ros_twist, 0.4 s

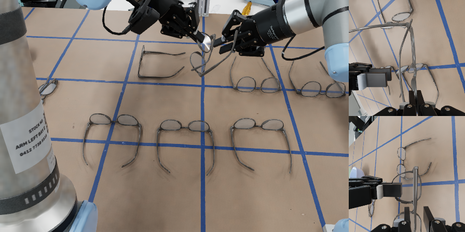R 488 -31 185, 32 72 -62, 4 -66 -75, 20. L 525 24 182, 1 -74 -67, 35 63 -69, 4. Camera -134 47 572, 69 4 -72, 6 -100 1

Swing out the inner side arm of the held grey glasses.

right_twist: {linear: {x: 0.005, y: 0.026, z: -0.020}, angular: {x: 0.02, y: 0.01, z: -0.03}}
right_gripper: {position: 0.020}
left_twist: {linear: {x: 0.000, y: 0.000, z: 0.000}, angular: {x: 0.00, y: 0.00, z: 0.00}}
left_gripper: {position: 0.000}
